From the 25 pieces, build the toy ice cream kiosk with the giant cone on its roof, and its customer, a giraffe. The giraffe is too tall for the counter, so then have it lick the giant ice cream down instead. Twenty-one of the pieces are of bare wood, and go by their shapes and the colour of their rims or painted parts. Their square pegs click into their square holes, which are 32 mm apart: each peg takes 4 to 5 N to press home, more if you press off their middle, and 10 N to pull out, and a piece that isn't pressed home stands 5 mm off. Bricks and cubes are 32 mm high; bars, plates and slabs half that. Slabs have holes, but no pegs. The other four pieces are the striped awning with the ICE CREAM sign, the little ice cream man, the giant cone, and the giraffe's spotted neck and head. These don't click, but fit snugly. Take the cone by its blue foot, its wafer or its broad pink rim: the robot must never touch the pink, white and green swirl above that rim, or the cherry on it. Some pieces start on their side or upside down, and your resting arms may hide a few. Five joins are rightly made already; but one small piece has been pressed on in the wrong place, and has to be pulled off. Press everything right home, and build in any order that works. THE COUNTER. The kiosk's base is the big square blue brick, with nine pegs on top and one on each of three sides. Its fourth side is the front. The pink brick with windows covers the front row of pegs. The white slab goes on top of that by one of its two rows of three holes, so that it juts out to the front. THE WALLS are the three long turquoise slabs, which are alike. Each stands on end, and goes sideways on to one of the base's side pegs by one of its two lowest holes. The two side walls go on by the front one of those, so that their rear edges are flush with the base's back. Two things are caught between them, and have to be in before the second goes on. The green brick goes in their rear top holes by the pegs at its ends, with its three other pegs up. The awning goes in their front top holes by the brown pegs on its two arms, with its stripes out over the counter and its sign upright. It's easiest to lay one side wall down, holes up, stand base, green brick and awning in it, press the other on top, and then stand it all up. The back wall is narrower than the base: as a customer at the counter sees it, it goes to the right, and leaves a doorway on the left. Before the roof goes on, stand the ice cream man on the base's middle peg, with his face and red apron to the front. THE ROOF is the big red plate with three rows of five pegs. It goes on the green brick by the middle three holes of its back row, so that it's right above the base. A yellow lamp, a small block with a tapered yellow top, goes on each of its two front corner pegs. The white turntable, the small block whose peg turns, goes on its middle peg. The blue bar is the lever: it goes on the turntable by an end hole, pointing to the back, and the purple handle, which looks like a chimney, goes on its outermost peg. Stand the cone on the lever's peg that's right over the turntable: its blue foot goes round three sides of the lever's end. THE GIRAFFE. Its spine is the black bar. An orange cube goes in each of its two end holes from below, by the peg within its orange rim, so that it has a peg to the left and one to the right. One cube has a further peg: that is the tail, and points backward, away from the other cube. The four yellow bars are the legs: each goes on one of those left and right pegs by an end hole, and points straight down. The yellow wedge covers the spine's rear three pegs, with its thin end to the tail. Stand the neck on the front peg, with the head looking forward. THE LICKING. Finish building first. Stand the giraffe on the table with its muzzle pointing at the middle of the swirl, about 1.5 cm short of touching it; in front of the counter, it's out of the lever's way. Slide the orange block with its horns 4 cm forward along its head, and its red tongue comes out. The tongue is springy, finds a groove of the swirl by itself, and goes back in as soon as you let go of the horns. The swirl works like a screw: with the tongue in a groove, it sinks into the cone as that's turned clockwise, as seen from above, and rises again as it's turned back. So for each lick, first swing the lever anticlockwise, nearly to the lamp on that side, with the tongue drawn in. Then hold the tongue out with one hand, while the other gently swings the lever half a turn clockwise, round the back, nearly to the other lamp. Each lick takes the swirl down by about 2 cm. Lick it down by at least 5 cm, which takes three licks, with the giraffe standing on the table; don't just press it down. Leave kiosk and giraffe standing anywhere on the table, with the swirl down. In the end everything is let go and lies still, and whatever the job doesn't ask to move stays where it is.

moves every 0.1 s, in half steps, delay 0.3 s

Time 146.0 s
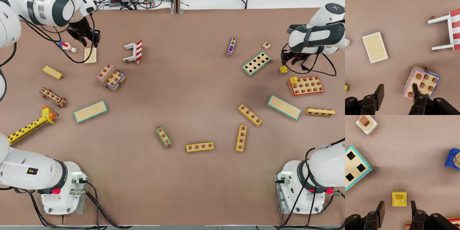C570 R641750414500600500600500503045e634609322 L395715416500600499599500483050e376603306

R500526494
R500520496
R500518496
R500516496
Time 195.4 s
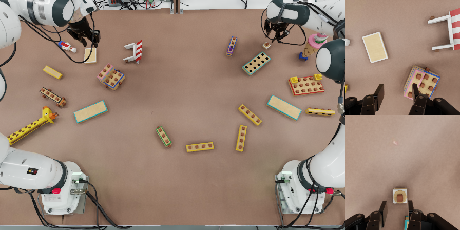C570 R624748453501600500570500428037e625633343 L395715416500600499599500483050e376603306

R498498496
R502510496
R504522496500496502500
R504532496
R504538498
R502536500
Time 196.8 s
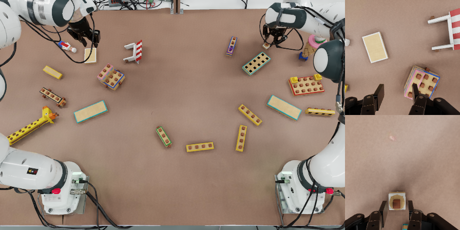C570 R624757452500600499571499429037e625636345 L395715416500600499599500483050e376603306

R502504506
R502504506
R502504506
R500504506
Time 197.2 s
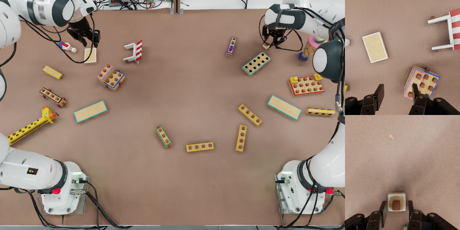C570 R624758452500600499571499429037e625637346 L395715416500600499599500483050e376603306

R500504506
R500504504
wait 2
R500498500500500500490
R500498498500500500490
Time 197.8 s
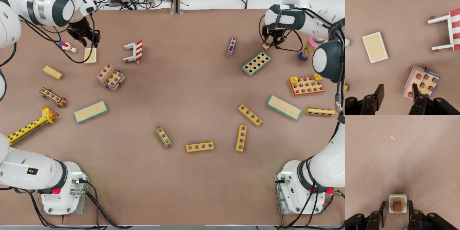C570 R624758453500600500571500430037e625637346 L395715416500600499599500483050e376603306

R500498498500500500490
hold
hold
hold
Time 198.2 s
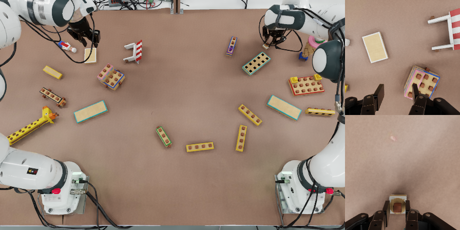C570 R624759453500600500571500430027e625637346 L395715416500600499599500483050e376603306

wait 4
R500498498498500500473
R500498498498500500473
R500498498498500500474
R500498498498500500488
R500498498498500500488
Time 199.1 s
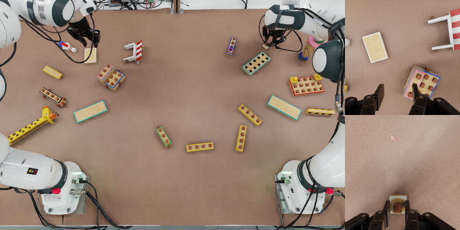C570 R624759453500600500571500430013e625637346 L395715416500600499599500483050e376603306

R500498498498500500488
hold
R500484498
R500470498
R502442496
R506418490
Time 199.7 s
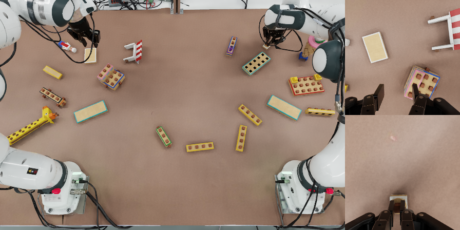C570 R624758453500600500571500430013e625637346 L395715416500600499599500483050e376603306

R510384482
R516360474500498498490
R521348466500492498490
R525344458500488496490
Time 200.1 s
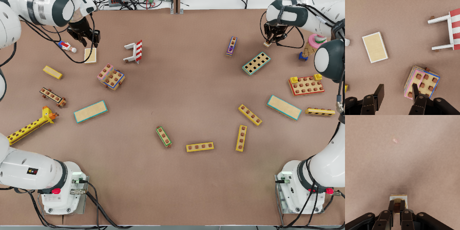C570 R624750454499600500571501430013e626633344 L395715416500600499599500483050e376603306

R529350450500486496490
R533354447500484494490
R537360445500484494490
R539362445500484492490
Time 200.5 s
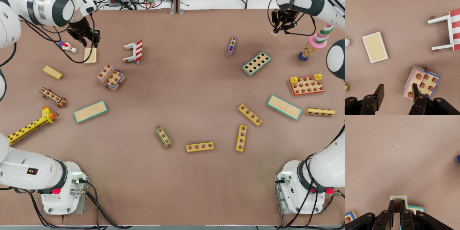C570 R625726452497600500574502433013e627623336 L395715416500600499599500483050e376603306

R541364443500484492490
R543366443500482492490
R547370439500480494490
R551372435500478494490
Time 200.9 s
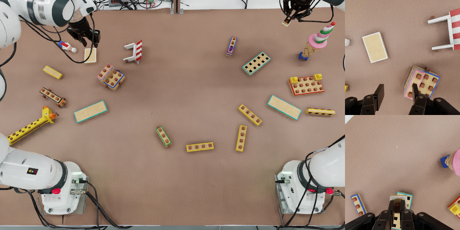C570 R629704446497600500580503440013e629614327 L395715416500600499599500483050e376603306

R563376431500474492490
R571380429502468492490
R581408437502462492490
R589436445502460494490
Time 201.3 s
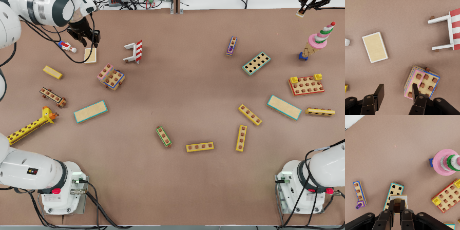C570 R634683438496600500587503450013e632607318 L395715416500600499599500483050e376603306

R575470461500470494490
R573512469500470494490
R572544473500470492490
R568556477500470494490
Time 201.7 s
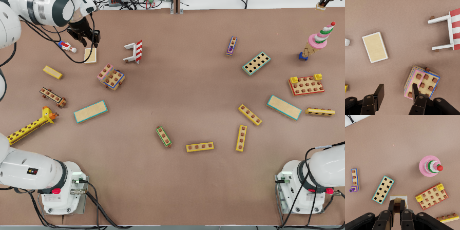C570 R645669431496600501595504468013e634603311 L395715416500600499599500483050e376603306

R566570475502474494490
R562574471502476494490
R557580467504478494490
R540556471504486494490
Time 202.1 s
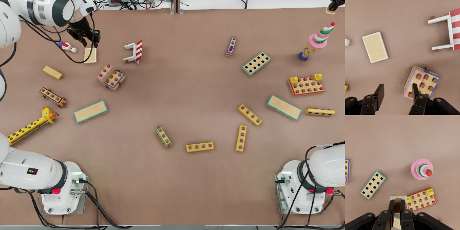C570 R654675428497600499599503484013e636602310 L395715416500600499599500483050e376603306

R535558467504488494490
R533560461504488494490
R537570457504486494490
R531554462504490494490
